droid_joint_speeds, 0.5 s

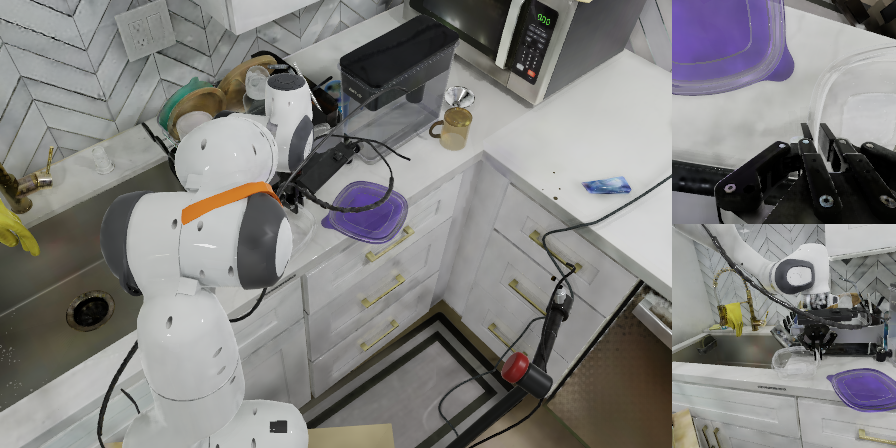R joints 0 10 -11 -118 3 129 -63, 565 -114 48, -1 0 -100, -75 66 0, 15. Camera -263 -153 1026, 62 -4 -78, -6 -100 0

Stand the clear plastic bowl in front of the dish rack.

[-0.01, 0.00, 0.01, 0.00, 0.00, 0.00, 0.00, 0.60]
